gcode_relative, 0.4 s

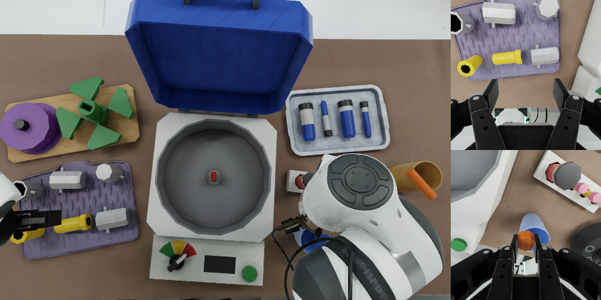R 388 -187 195, -21 -11 -97, 37 -93 2, 24. L 400 358 272, 0 0 -100, 7 -100 0, 68. Camera 444 9 851, 16 -2 -99, 0 -100 2

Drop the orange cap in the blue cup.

T1 G91 G1 X-21.7 Y-21.8 Z-21.3 A-0.7 B1.4 C-11.6 S0.0
T2 G91 G1 X0.0 Y0.0 Z0.0 A0.0 B0.0 C0.0 S68.2
